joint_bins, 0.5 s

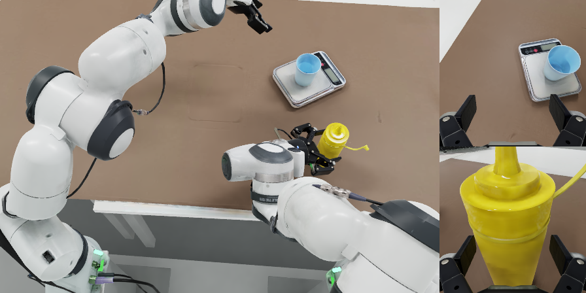R joints -27 -29 83 -153 -34 110 138, 318 -306 92, 40 -85 -35, -91 -42 -1, 88. L joints -47 29 13 -81 -44 136 62, 651 -99 215, 21 -61 -77, -95 -33 0, 88. Camera -206 -21 1162, 42 2 -91, 6 -100 0

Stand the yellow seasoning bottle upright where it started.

132 129 140 148 141 105 125 255 128 128 128 128 128 128 128 255
